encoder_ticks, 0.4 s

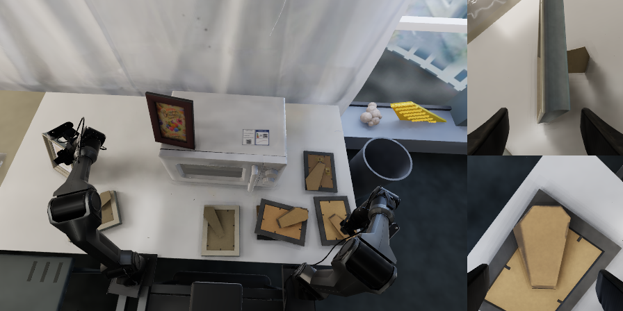R joints -39 94 -56 -7 62 108, 195 -474 104, -11 -5 -99, -61 79 2, 89. L joints 23 109 -81 51 59 -60, 355 571 170, 3 70 -71, 82 -42 -38, 58. Camera 4 -38 992, 43 1 -90, 7 -100 2
1604,3116,1414,1972,2748,3274,89,2314,3290,1128,2629,2725,1361,58

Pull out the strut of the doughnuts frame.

1551,3157,1487,1970,2620,3236,85,2314,3290,1126,2629,2725,1361,58
